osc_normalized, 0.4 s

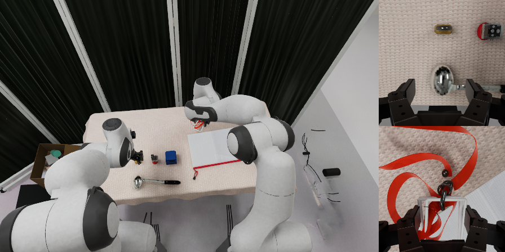R 648 -48 74, -2 0 -100, -43 -90 1, 50. L 358 293 152, -1 0 -100, 11 -99 0, 62. Camera -105 11 1156, 56 0 -83, 0 -100 0

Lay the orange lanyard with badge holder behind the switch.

[-0.106, 0.271, 0.003, 0.007, -0.005, 0.005, 0.74, 0.000, 0.000, 0.000, 0.000, 0.000, 0.000, -0.45]
